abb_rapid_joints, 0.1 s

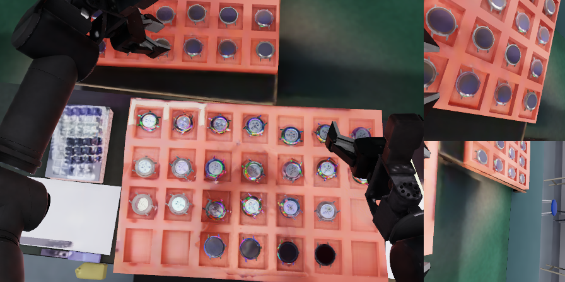R joints -1 -13 -7 -142 -32 82 -13, 463 -232 193, 82 10 -56, 12 -99 0, 107. L joints -59 26 -46 -52 3 26 -66, 631 180 117, 23 -58 -79, -93 -36 0, 49. Camera 212 23 948, 24 2 -97, 10 -99 0
T_ROB_R: MoveAbsJ [-0.6,-13.0,-7.3,-142.1,-31.7,81.7,-13.2], vmax, fine, tool0;
T_ROB_R: g_MoveTo 106.6;
T_ROB_L: MoveAbsJ [-58.9,26.0,-45.9,-51.5,3.3,25.5,-65.7], vmax, fine, tool0;
T_ROB_L: g_MoveTo 49.1;

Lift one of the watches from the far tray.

T_ROB_L: MoveAbsJ [-58.8,25.7,-46.0,-50.9,3.1,24.9,-65.4], vmax, fine, tool0;
T_ROB_L: g_MoveTo 48.1;
